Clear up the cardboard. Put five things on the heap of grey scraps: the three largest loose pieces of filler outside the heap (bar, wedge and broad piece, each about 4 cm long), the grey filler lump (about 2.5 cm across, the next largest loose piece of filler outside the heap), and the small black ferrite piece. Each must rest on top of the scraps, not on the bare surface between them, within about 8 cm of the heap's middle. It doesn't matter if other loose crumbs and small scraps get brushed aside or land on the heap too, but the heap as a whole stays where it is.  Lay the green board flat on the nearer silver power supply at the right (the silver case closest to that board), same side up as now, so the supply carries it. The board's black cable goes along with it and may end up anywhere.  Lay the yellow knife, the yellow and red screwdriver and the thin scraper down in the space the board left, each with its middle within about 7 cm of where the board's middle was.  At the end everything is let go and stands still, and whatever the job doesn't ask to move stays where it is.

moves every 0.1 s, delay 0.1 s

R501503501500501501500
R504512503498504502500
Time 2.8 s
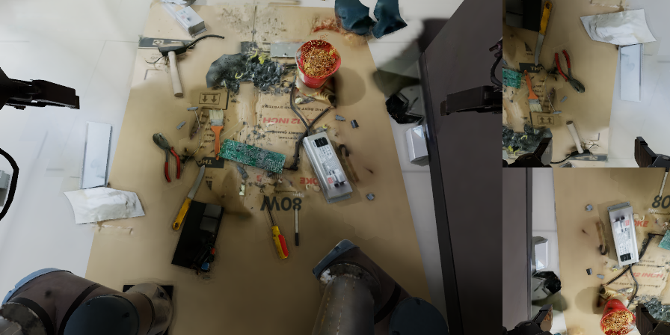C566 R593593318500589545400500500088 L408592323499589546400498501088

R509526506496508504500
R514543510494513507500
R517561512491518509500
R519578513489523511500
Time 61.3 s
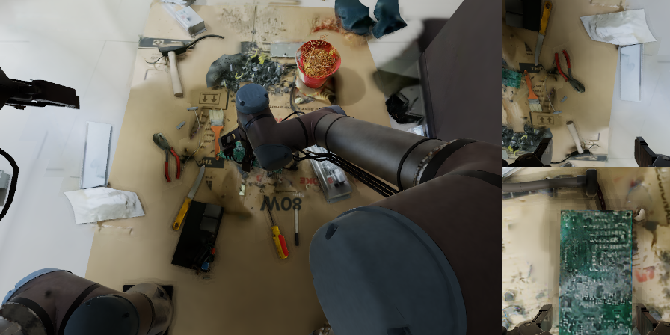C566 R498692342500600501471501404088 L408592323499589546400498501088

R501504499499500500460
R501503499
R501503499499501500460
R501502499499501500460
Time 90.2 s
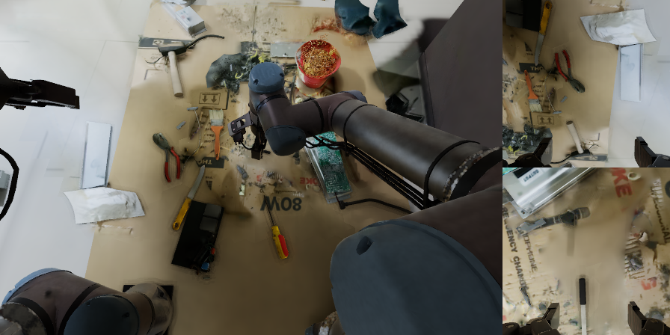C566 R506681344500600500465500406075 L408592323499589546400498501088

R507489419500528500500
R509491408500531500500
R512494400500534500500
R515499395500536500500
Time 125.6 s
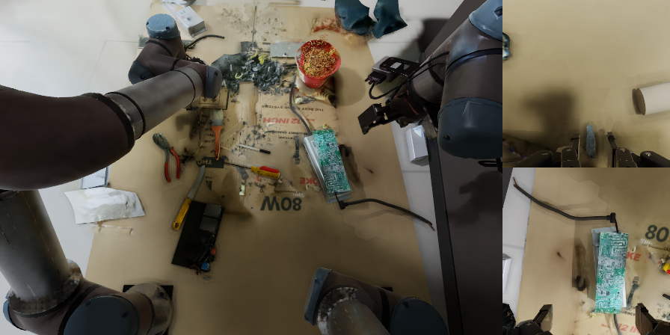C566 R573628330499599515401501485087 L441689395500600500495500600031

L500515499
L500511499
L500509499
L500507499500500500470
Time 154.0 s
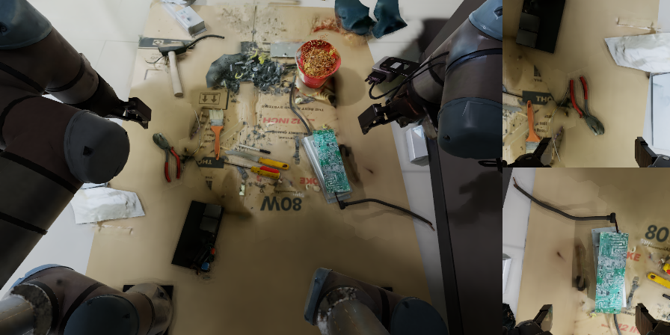C566 R573628330499599515401501485087 L423628333500599517400500498088

hold
hold
hold
hold
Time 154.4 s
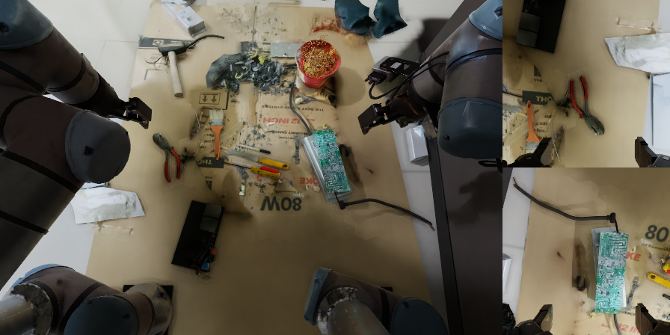C566 R573628330499599515401501485087 L423628333499599517400500498088

hold
hold
hold
hold
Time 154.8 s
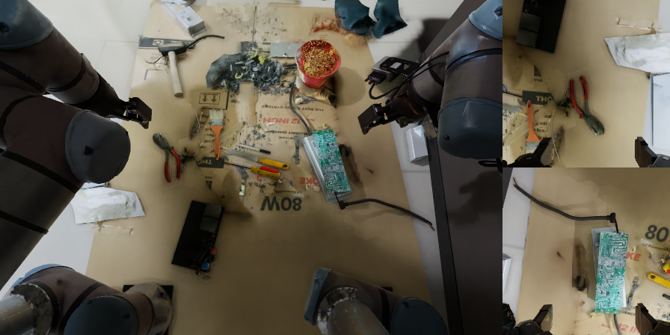C566 R573628330499599515401501485087 L423628333499599517400500498088

done
